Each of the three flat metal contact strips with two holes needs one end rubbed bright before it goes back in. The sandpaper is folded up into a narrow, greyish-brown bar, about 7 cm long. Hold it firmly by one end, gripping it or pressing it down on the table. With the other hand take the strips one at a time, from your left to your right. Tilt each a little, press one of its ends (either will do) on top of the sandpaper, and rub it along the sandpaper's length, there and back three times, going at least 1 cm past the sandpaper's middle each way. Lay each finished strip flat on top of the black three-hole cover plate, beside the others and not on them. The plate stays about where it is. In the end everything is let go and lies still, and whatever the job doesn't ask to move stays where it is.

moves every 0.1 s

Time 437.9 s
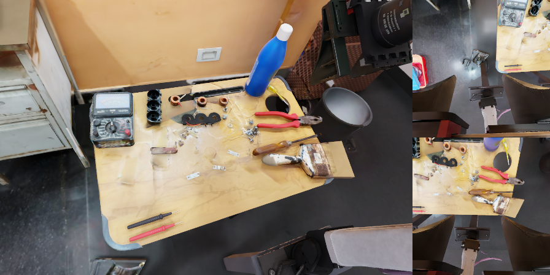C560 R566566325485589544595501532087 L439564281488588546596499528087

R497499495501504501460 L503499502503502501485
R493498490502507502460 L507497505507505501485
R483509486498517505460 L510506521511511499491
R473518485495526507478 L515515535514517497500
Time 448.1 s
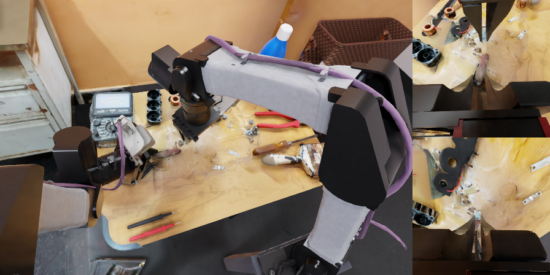C560 R510630321517597517567501426009 L493634311578526557559500420021

R502503500 L497503500
L497503500
L497503500
L497503500
L497503500
L497502500
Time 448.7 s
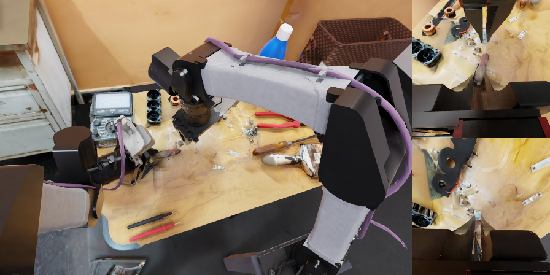C560 R510631321518597517567500426009 L493634311578526557559500420021

L497502500
L498502500
L498502500
L498502500
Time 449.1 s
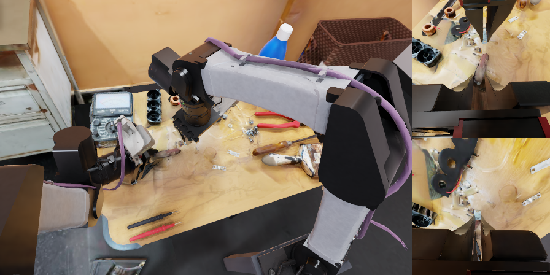C560 R510631321518597517568500427009 L493634311578526557559500420021

L498502500
L492493502501498501516
L485483503502497501516
L482476505504504502512
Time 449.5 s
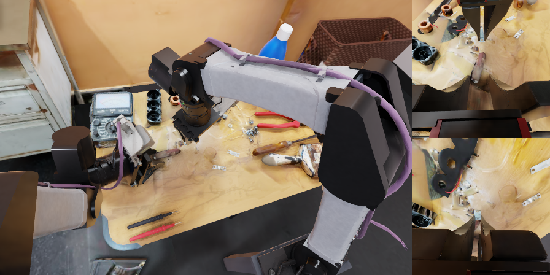C560 R510631321518597517568500427009 L493634309578529555559495419036

L478469510508511503500
L485481513510516502500
L493492513513519502500
L505501509512516501500
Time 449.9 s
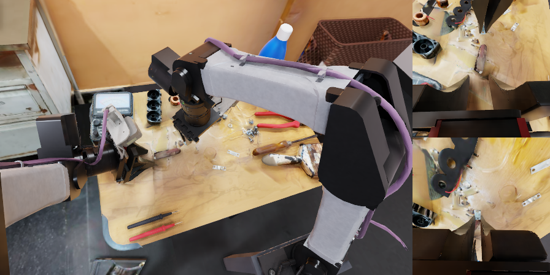C560 R510631321518597517568500427009 L488634309584531544549490413036

L512507505510510502500
L509508503506505502500
L508508501502502501500
L506506499500502500500
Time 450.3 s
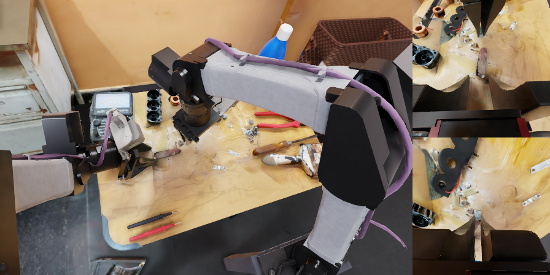C560 R510631321518597517568500427009 L490634311587528542544498410036

L507504497499502499500
L506504497500502499500
L506504497500503500500
L506504497
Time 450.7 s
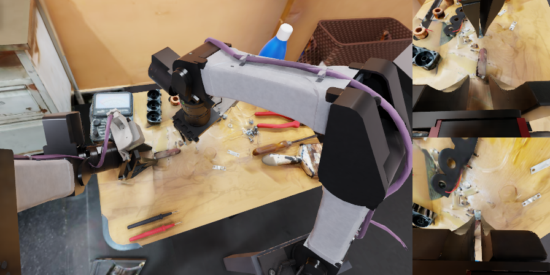C560 R510631321518597517568500427009 L490634311587528541543500410036

L505503498
L505503499
L504503499
L504503500
L504503500
L504503500
L504503500
L504495500500500500500
L504487501
